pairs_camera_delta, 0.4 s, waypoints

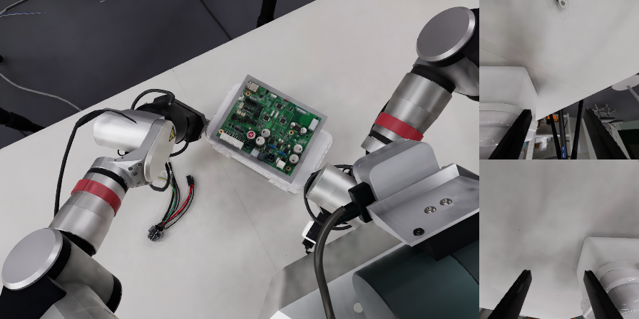R 198 71 848, 10 4 99, -87 -48 11, 77. L -115 -102 873, 23 -24 94, -87 -48 9, 77. Camera 933, 0 -19 -98

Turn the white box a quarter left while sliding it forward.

R: position x=-4 y=-26 z=+4 rotation rx=+1.9 ry=-0.7 rz=-5.1 grip=+1 | L: position x=-7 y=+7 z=-2 rotation rx=-0.1 ry=-1.0 rz=-5.0 grip=+1
